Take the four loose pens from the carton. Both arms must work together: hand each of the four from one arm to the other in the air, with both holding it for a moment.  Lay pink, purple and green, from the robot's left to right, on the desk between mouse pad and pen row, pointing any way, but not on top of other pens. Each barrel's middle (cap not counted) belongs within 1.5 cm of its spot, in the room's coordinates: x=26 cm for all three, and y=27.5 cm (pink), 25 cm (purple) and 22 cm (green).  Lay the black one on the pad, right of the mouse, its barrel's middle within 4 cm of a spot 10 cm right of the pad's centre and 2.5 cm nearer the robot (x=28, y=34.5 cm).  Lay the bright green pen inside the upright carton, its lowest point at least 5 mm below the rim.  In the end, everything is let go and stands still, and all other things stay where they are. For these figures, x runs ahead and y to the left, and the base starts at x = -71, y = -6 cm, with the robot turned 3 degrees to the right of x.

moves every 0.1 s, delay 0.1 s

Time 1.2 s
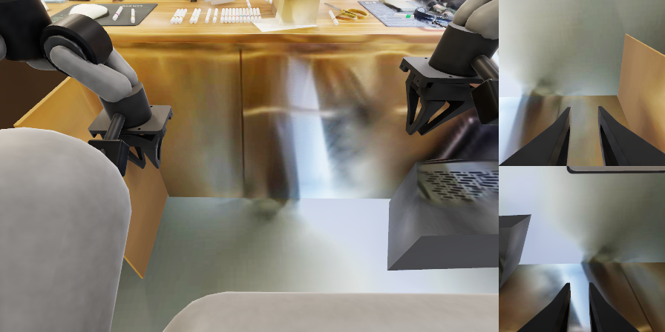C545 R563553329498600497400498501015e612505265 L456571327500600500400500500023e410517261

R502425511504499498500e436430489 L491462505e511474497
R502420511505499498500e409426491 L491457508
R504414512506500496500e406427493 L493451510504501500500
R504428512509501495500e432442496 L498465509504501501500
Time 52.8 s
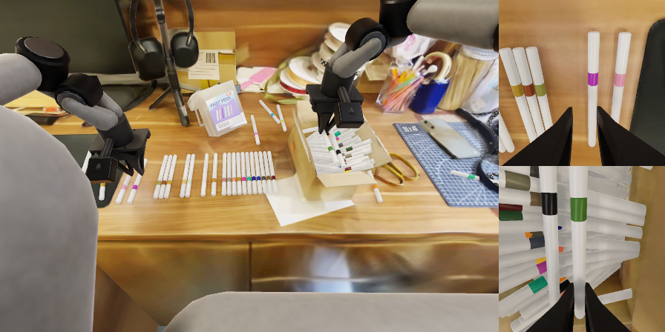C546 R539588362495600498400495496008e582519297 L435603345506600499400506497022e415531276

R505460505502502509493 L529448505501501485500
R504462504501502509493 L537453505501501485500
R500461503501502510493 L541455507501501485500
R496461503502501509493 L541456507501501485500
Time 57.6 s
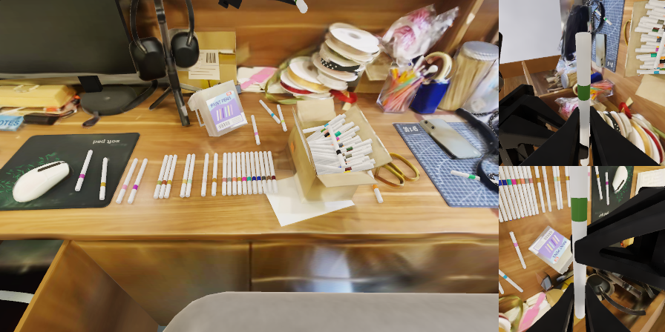C546 R514524365434575500425434500008e576507295 L516524355589545501455589499008e432512287

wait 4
R500500500500500500514
R500500500500500500509
R500500500500500500507
L500498501
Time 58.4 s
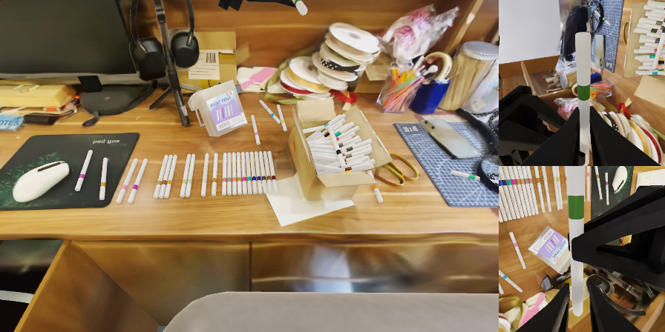C546 R514524365434575500425434500017e576507295 L516525354589545501455589498008e432512286

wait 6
L496505501501500502492e499501500
L486523503501499507492e495506499
L471549505501498515492e489512498
L453574505500498522492e484518495
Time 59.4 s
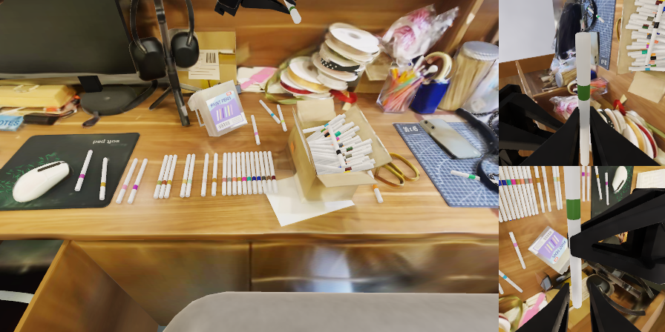C546 R514524365433575500425433500017e576507295 L513530356586551503449586500008e430514286

L439590504500497527492e481522493
L426598500499497531492e480524491
L417600494498497534492e480524488
L410596488497498535492e481523487
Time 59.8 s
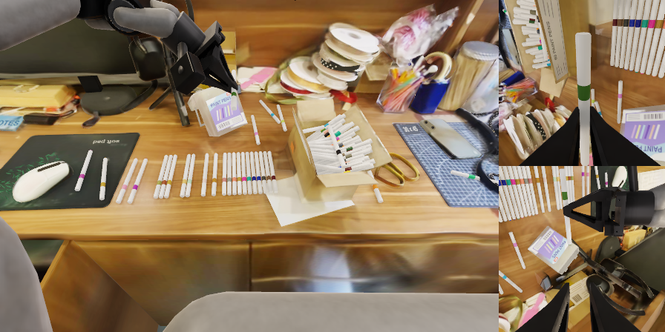C546 R514524365433575500425433500017e576507295 L487566357559581506419559498008e423522284

L410586481496499534492e483521486
L414572478495500531492e485518486
L425556477495501527492e488514488
L442539480496501521492e491510490
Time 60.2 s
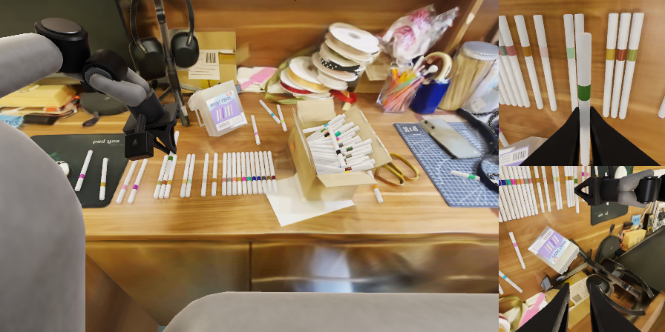C546 R514524365433575500425433500017e576507295 L452598350516599502401516496008e417530279

L465522487498501513492e494505493
L485508494499501505492e498501497
L497500498
hold
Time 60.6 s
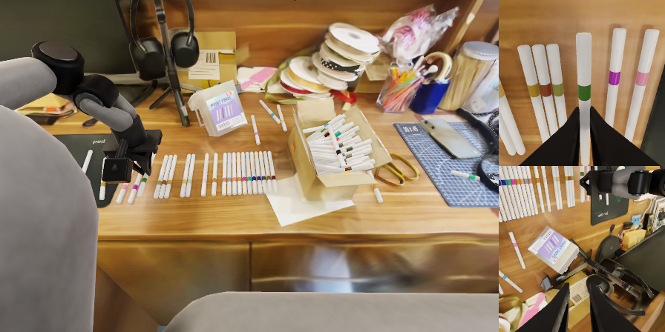C546 R514524365433575500425433500017e576507295 L440607346500600499400500496008e415533276

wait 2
R501504500500500499500e500501501
R504518501499500494500e502503501
R511538502498501488500e504505501
R518556501497502483500e507507500
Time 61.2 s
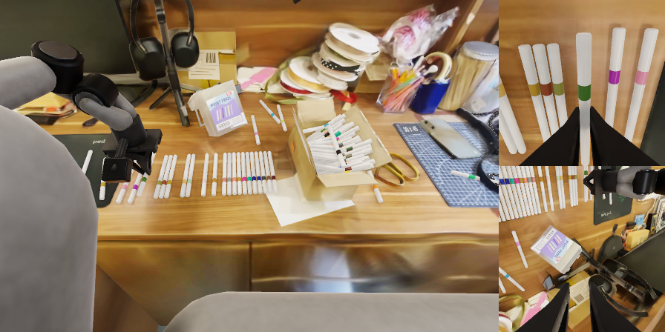C546 R515527365437578500422437500017e576507295 L440607346500600499400500497008e415532276

R525568501497503480500e510510500
R531571500498502478500e512511500
R536572497499501477500e511511500
R538571495499500477500e511511499
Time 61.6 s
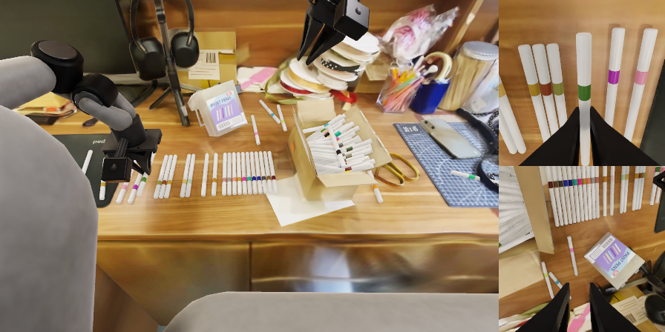C546 R525554365463593499407463503017e579511295 L440607346500600499400500497008e415532276

R539564494500499478500e511511499
R537555494501498481500e510510498
R532545493501498485500e509508498
R526532495501498489500e507506498
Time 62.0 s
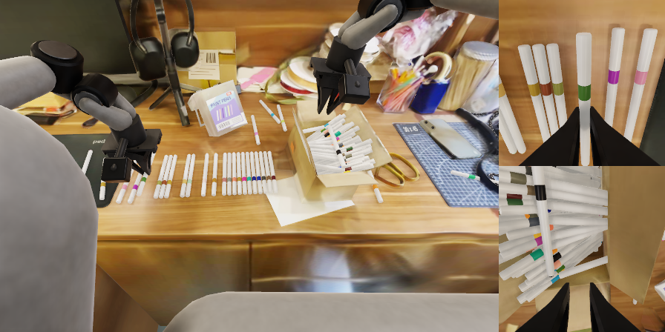C546 R539579363492600500400492501017e583515295 L440607346500600499400500497008e415532276

R516518497501499493500e504503499
R506507499500500497500e502501500
R502502499
hold
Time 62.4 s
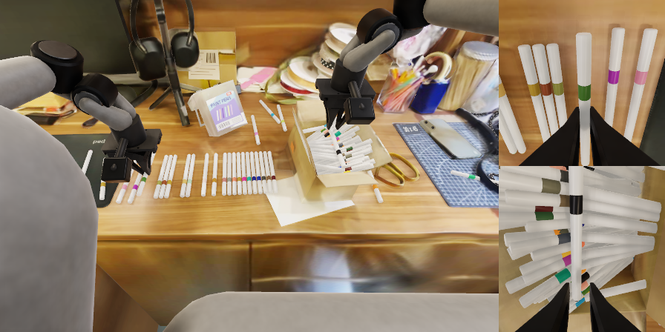C546 R545586362500600500400500500017e584516295 L440607346500600499400500497008e415532276

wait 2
R501502500 L500502500
R501503500 L500505500
R502504500 L500507500
R501504500 L501507500
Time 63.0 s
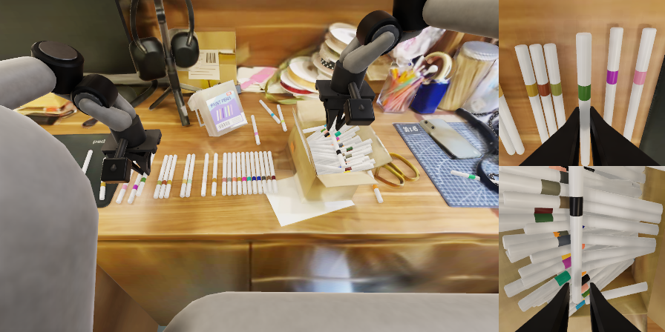C546 R545587362500600500400500500017e584517295 L439607346500600499400500497008e415533276

R500503500 L501505500
R500502500500501500500 L502505500
R500502500 L502505501
R500503500 L502506501
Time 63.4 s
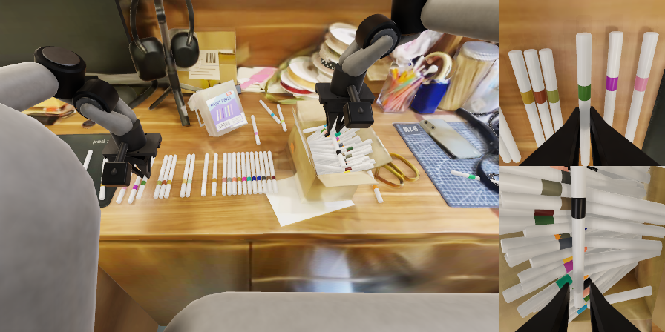C546 R545588362501600500400501500017e585517295 L439609346500600499400500497008e415534276

R499504500 L502505502
R500505500 L503505501
R499505500 L503505501
R499504500 L503505501
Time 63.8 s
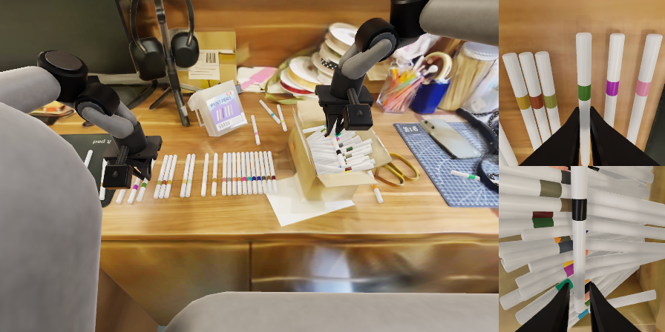C546 R545590362501600500400501500017e585518295 L439611346500600499400500497008e415535277

R499504500 L502505502
R500505500 L503504502
R500505500 L503503502
R500504500 L502502501
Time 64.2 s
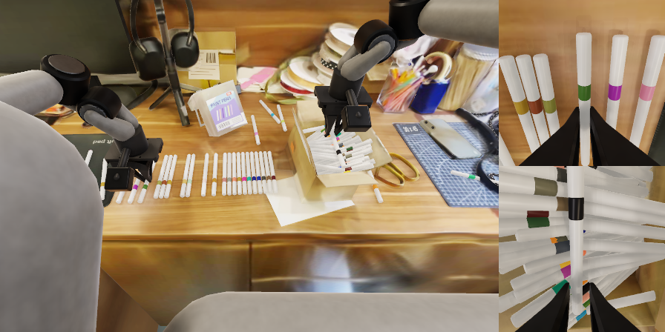C546 R545591362500600500400500500017e585519295 L439612346500600499400500497008e415536277

R501503499 L502501502
R501503499 L502501502
R501503499 L502501501
R501503499 L502501501
R501503499
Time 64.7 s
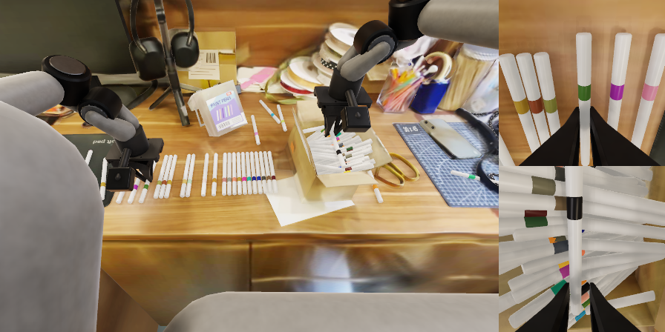C546 R545591362500600500400500500017e585519295 L439613346500600499400500497008e415536277

R501502499
R501502499
R501502499
R501498499
R501495499
R501492499
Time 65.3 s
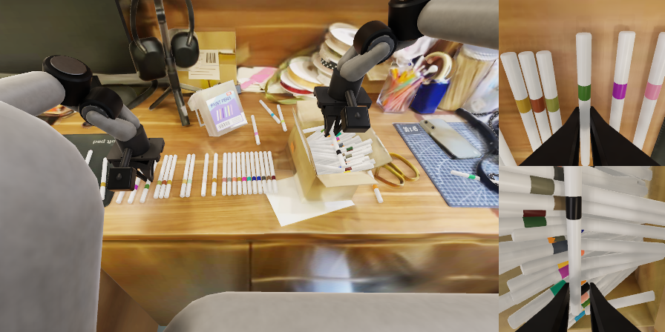C546 R544591362500600500400500500017e585519295 L439613346500600499400500497008e415536277

R501488499
R503489501
R505490502
R504495502
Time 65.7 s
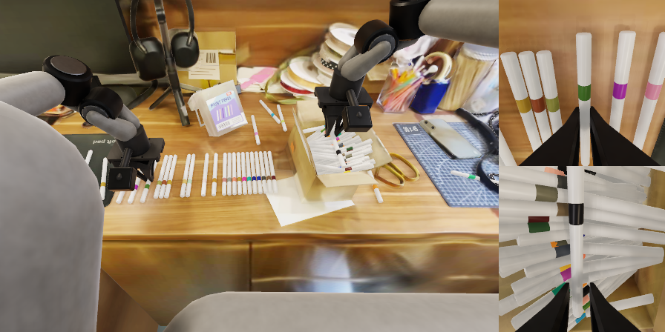C546 R545590361500600499400500500017e585518295 L440613346500600499400500497008e415536277

R502498502
R501499502
R502498502
R502499502
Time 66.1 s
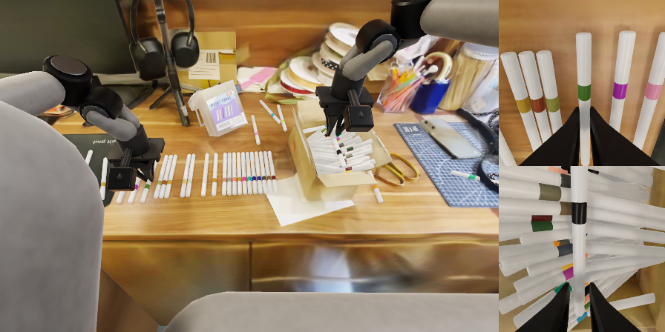C546 R545590361500600499400500500017e585518295 L440613346500600499400500497008e415536277

R502500502
R502501502
R502502501
R502503501
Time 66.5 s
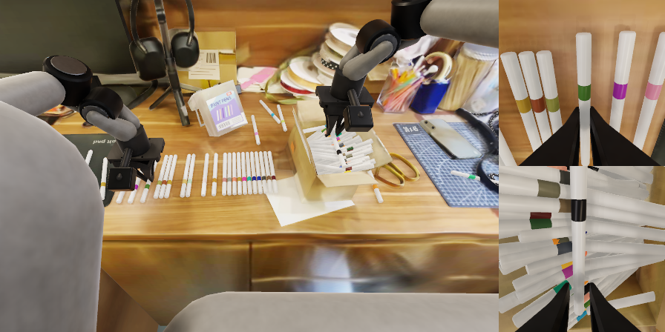C546 R545590362500600500400500500017e585519295 L440613346500600499400500497008e415536277

R502504500
R502503500
R503503500
R503503499
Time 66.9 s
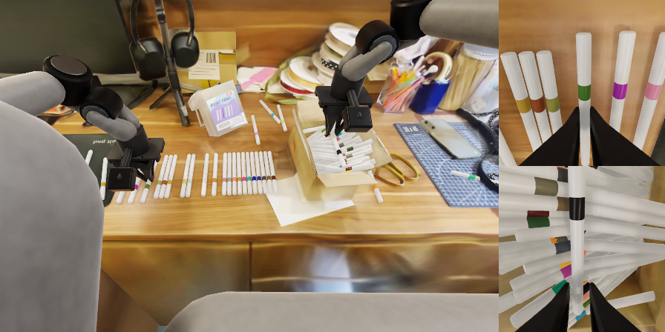C546 R545591362499600500400499500017e585519295 L440613346500600499400500497008e415536277

R502503499
R503503499
R503503499
R503503499
R503503500
R503503499500501499484 L500499499500500500514
R502503499500500499484 L500499500500500500511
R502501499500500500493 L500499500500500500509
R501501499499500500493
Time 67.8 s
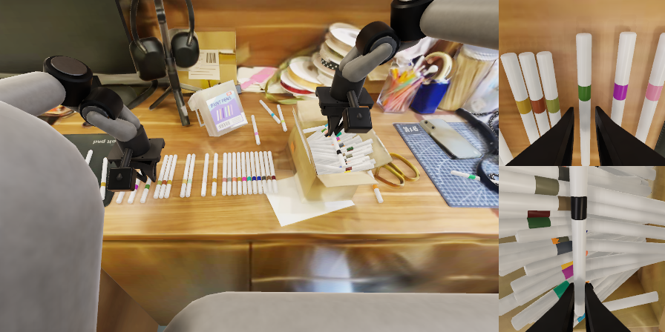C546 R546591362500600501400500501008e586519295 L440613346500600499400500497019e415536277

R501501499499500500493
hold
R500495498 L500489500
R500489499 L500479500
R500477499500499503493 L506461502501500494505
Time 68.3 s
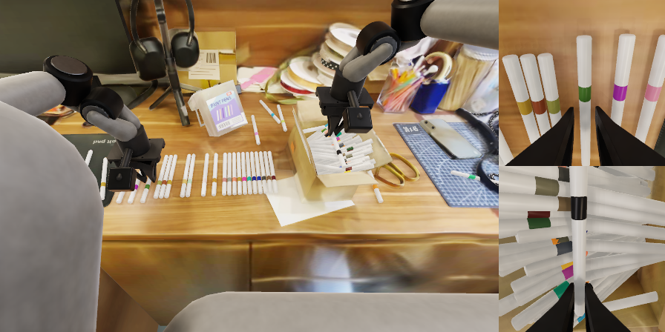C546 R546591362499600500400499501008e586518295 L440612346500600499400500497019e415535277

R500467501501500507493 L510448503501500488505
R500460503501500510493 L517445504501500485500
R500458504502501511493 L525448506501500485500
R498460503502501510493 L534453505501501485500
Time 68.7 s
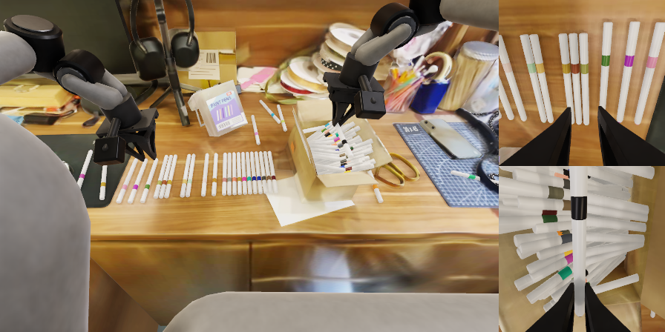C546 R546582361490599498401490500008e587516293 L446593347516599499401516497023e416527276

R496460502501500511493 L538455506501501485500
R491459504501500511493 L538455506501502485500
R488460504502500510493 L536456506501501485500
R481460504502499510493 L537456506501501485500
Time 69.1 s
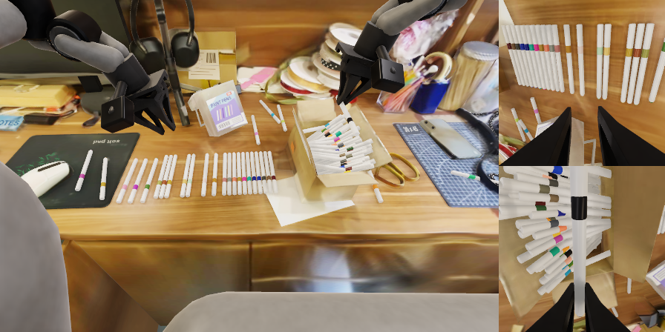C546 R544569361475597498403475502008e587513292 L460576349538593499407538497023e419521278

R474459504502499510493 L538456506501501485500
R472460504502499510493 L538456506501501485500
R473460503502499510493 L538456506501501485500
R475460503502499510493e494497503 L537456506501501484500
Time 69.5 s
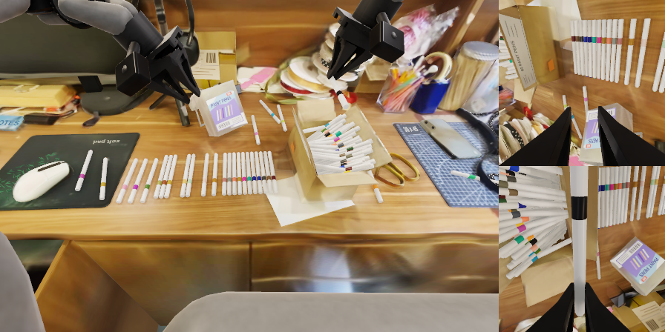C546 R536556363461592499408461503008e584510292 L475559351557582499418557498023e422517280

R475460503502499510493e495498504 L538455506501501484500
R475462503501499510493 L539455506501500484500
R474466502500499509493 L539455505501500484500
R473462502501499510493 L539454505501501484500
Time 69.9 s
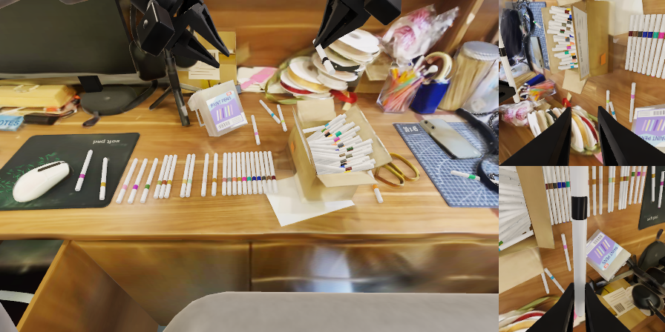C546 R527543364449586500414449502008e581509293 L490543353573569500431573498023e426515282

R474461502501499511493 L540454504501502484500
R475460502501500510493 L540453504501501483500e507504512
R474461502501500510493 L539454504501501483500e507505512
R483474500502499506493 L524473501500502490500
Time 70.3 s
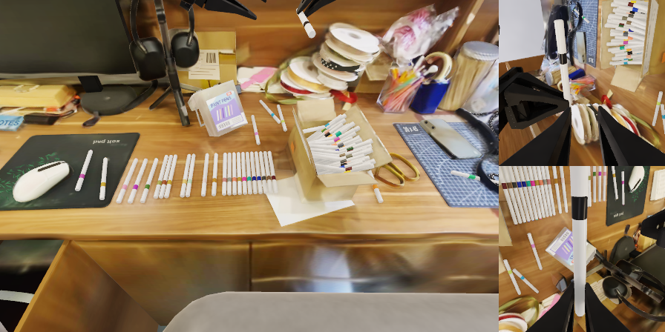C546 R518530365437577500423437503008e578508295 L505525356586551501449586500023e428515286

R492487499 L509494500499501497500
R498493499
R498493499
R498493499
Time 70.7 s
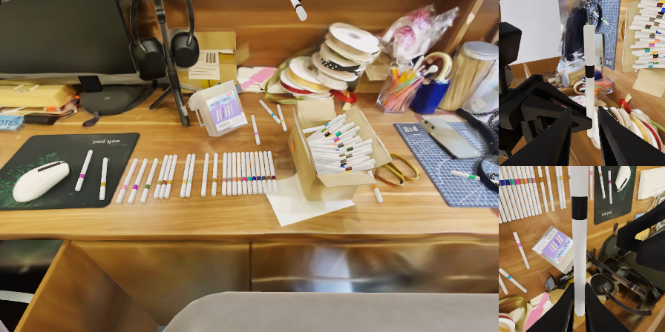C546 R515526365434575500425434502008e577508295 L509520355589546499454589501023e430516288

R498493499
R498494499
R498495499
R499497500
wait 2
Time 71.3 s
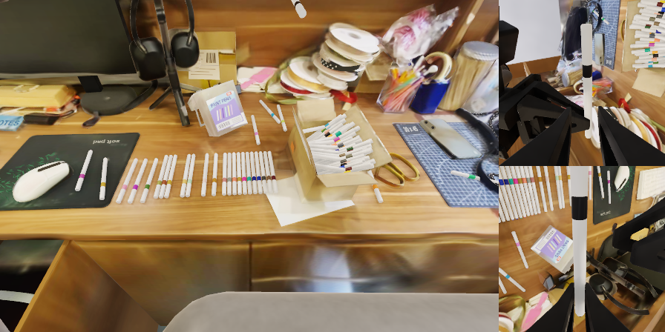C546 R515525365434575500425434501008e576507295 L509521355589546500454589501023e430516288

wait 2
L508504499e500501501
L522514498498500500500e501504503
L527519496e501505504
L517512496e501504503
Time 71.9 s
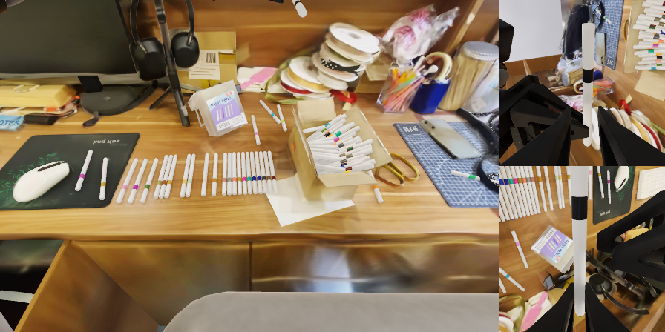C546 R515525365434575500425434501008e576507295 L514523356589545500455589499023e430517288

L505502498
hold
hold
hold
L500499500501500500477
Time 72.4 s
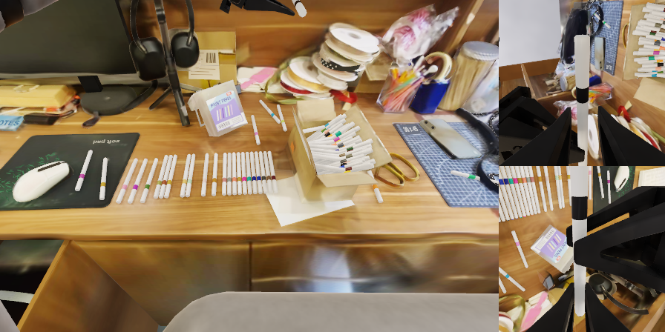C546 R515525365434575500425434501008e576507295 L517526355589545499455589498023e430518289

L500499500501500500477
L500500500500500500490
L500500500500500500492
L500500500500500500492
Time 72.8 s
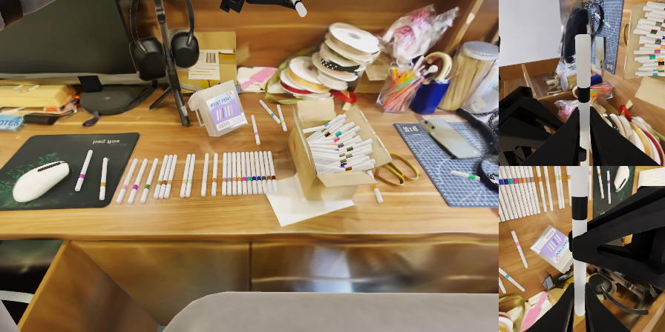C546 R515525365434575500425434501008e576507295 L517525355589545499455589499008e430518289

L500500500500500500492
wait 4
R500499500500500500514
R500499500500500500512
R500500500500500500510
L500498499
L500498499
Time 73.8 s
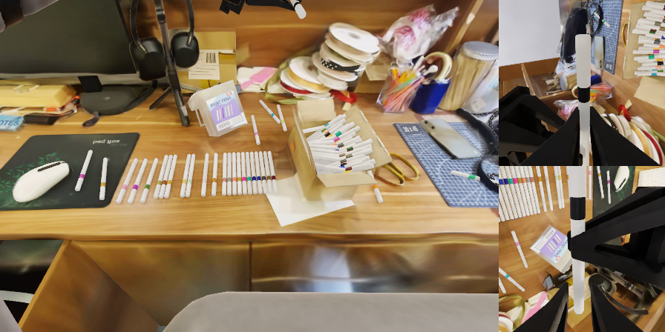C546 R515525365434575500425434501019e576507295 L516526355589545499455589499008e430518289

L501498500
L501498500
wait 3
L497502502500499501492e499500499
L486513508501497504492e496502498
L470530515503495509492e492506496
L452547520504493514492e488511494
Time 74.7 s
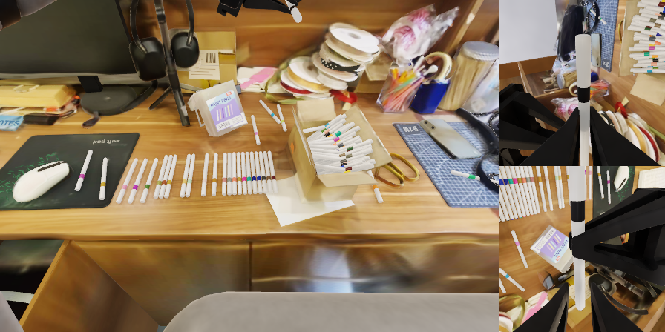C546 R515525365434575500425434501019e576507295 L514529356587548502452587499008e429519288

L436561523503491517492e485514492
L423572521501490521492e484516491
L411579515499490525492e483517489
L401583506497490527492e483517487
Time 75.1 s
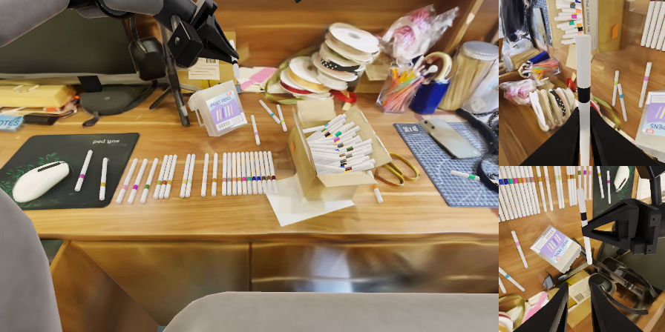C546 R515525365434575500425434501019e576507295 L488553365571569514431572496008e424524285

L394583496495490528492e483516486
L391580484492491529492e485514485
L393571474490492529492e487512486
L399560466489493527492e488511486
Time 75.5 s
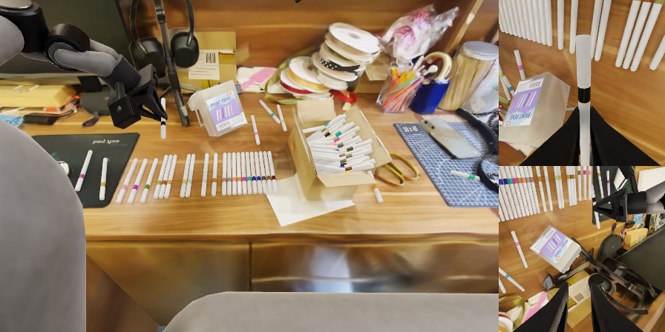C546 R515525365434575500425434501019e576507295 L446586363536592515410539482008e417530280

L409549462488495523492e490509488
L423537462488496519492e493507491
L444525469491497515492e494504492
L466513480495498509492e496501494
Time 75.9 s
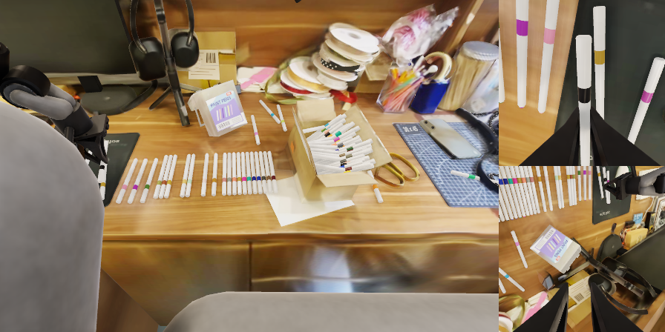C546 R515525365434575500425434501019e576507295 L412604350506600503404507472008e414534276

L486505490497500504492e498500497
L497499498
hold
hold
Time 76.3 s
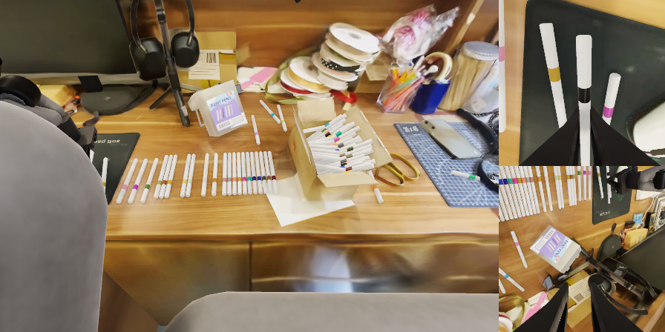C546 R515525365434575500425434501019e576507295 L406607346500600499404500471008e413534275

hold
hold
hold
hold
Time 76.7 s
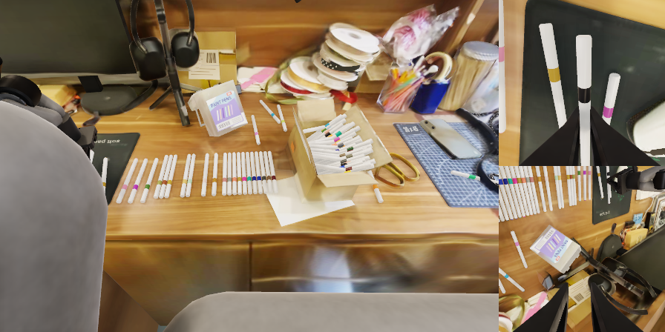C546 R515525365434575500425434501019e576507295 L406606346500600499404500471008e413535275

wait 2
R501500501499501500500e501500500
R505504503497504500500e504501499
R512510507494508499500e508503498
R521517511492511498500e513506497
R529525515490515497500e517509497
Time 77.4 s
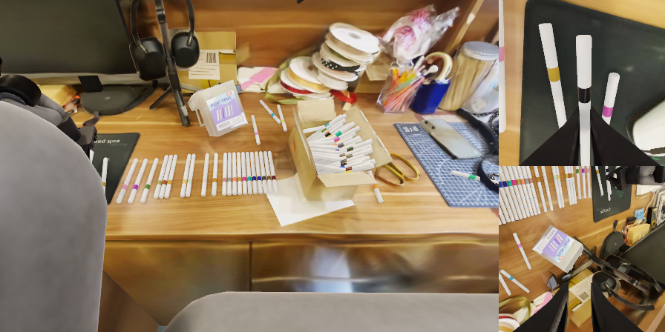C546 R517526367434575501426434509019e578508295 L406606346500600499404500471008e413535275

R534532517487518496500e520510495
R540536517486521496500e522511493
R546543517485524495500e524512491
R552547516484526495500e526513489
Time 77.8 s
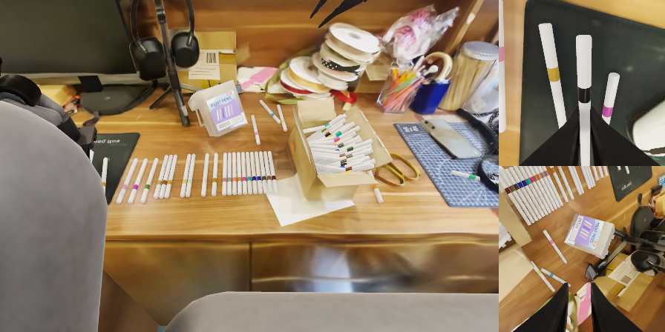C546 R530538374438578505429441539019e586512293 L406606346500600499404500471008e413534275

R558551513484527494500e526513487
R563555508484529493500e526513485
R567558503484530492500e526512482
R570558497485530491500e525511481
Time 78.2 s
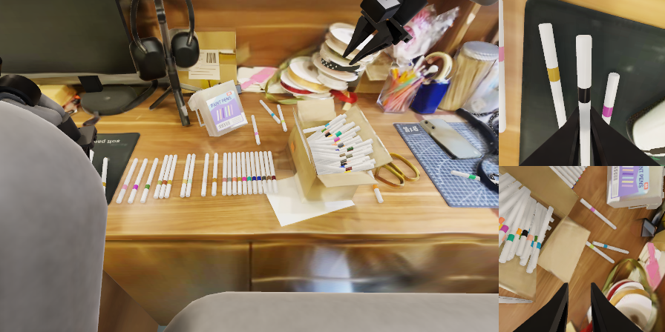C546 R552558379447585509448459575019e596517287 L406606346500600499404500471008e413534275

R573558491486530490500e523510480
R573556484487530489500e521509479
R574553478487530488500e520507479
R572549473488528488500e517506479
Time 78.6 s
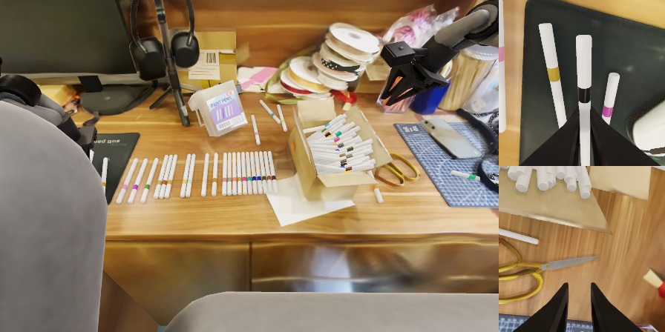C546 R580581375464593511482481597019e604521280 L406606346500600499404500471008e413535275

R568544469489525488500e515505480
R564538466490523488500e513503480
R557532465492521488500e511502481
R551525466493519489500e509500483
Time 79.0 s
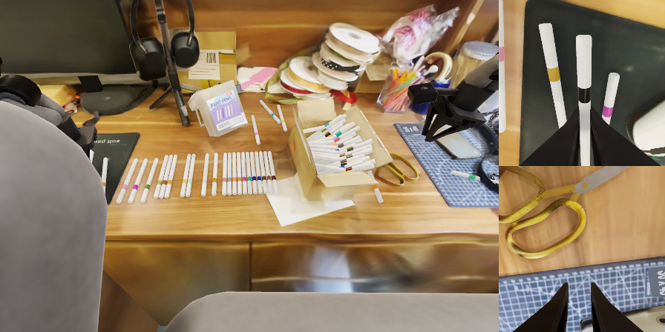C546 R606597363484598507515496599019e610523272 L406606346500600499404500471008e413535275

R543520468494516490500e507500486
R535515473495512492500e505500488
R524510479496508494500e504499491
R515506487498505496500e502499495
